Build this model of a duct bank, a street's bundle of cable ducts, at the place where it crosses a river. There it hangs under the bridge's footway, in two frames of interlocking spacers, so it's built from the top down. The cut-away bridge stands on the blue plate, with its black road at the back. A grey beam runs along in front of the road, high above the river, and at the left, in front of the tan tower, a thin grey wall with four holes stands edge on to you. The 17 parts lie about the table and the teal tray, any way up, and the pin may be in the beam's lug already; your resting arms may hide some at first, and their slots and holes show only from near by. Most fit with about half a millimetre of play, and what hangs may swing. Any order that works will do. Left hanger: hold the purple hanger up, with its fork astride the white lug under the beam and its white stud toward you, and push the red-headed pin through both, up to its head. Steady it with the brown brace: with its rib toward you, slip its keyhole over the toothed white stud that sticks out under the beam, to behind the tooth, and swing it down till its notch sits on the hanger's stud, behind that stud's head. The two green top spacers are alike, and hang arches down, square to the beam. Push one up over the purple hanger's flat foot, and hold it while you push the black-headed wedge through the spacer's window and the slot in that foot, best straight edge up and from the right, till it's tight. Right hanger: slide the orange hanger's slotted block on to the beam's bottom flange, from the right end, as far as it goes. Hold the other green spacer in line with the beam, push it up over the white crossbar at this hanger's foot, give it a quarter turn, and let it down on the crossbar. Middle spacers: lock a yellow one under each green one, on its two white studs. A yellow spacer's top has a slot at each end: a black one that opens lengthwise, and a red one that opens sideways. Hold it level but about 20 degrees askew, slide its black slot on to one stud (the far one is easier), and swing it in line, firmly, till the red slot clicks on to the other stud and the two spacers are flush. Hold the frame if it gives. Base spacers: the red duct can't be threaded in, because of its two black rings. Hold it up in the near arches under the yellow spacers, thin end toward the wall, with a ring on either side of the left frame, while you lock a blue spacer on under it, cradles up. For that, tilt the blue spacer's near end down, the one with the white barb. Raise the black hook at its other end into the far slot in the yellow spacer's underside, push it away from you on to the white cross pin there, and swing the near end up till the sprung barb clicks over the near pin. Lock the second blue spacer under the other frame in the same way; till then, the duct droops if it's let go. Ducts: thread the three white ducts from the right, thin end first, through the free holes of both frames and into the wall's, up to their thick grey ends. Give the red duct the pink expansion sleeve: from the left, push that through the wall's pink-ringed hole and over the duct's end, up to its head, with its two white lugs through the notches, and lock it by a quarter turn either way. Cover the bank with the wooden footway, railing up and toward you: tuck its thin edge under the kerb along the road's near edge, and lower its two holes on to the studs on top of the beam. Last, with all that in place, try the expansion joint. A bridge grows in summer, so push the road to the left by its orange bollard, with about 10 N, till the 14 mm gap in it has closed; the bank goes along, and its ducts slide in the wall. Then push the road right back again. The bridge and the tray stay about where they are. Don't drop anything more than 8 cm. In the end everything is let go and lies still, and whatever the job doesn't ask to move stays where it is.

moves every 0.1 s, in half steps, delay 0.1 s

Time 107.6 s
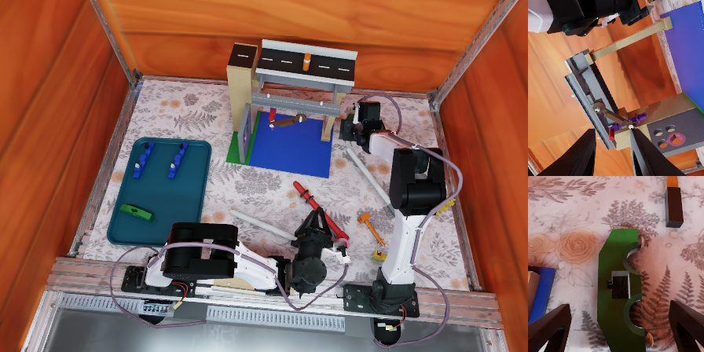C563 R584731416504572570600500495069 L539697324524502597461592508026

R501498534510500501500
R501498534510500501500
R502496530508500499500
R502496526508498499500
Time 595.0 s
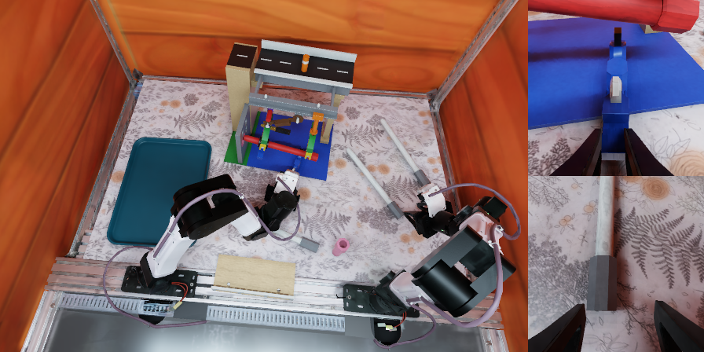C563 R614723336468573560586496551049 L527733365534534588593500464017

R411460616530448520500
R404454624534448521500
R389454621534448523500
R379456612532448525500
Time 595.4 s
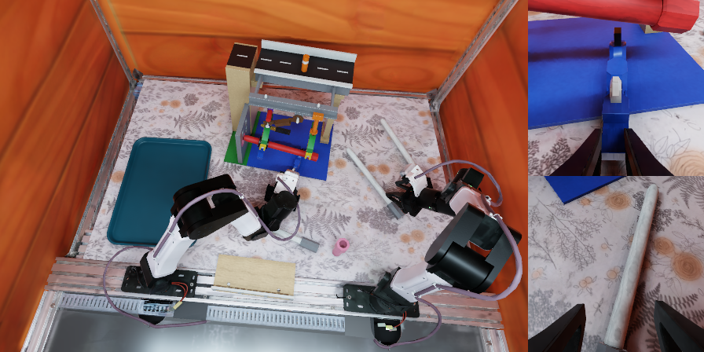C563 R599720353445563555569497573049 L527733365534534588593500464017

R368460599528450528500
R361462588527450530500
R357468570523452530500
R358474556518452529500
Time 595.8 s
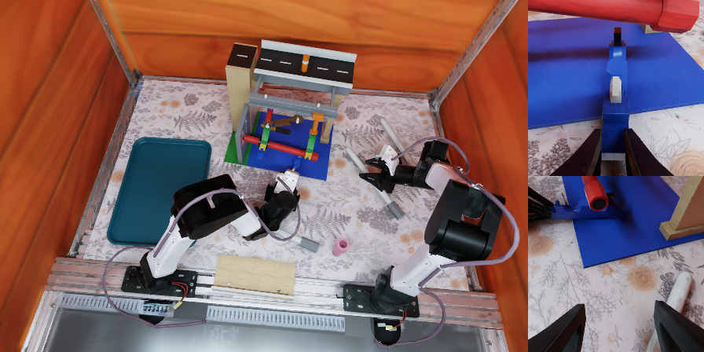C563 R581717366427552544549495587049 L527733365534534588593500464017

R377480538514460525500
R394484527510466523500
R425490516507476517500
R449492512505484514500
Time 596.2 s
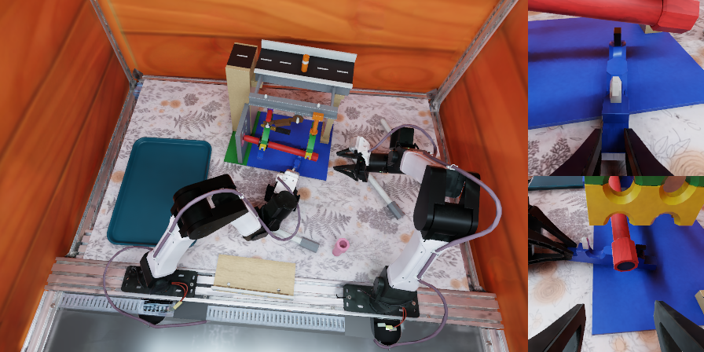C563 R559716372412540527527494596049 L527733365534534588593500464017

R471494510503490510500
R483492509503494508500
R489492509503496508500
R489494507502496506500
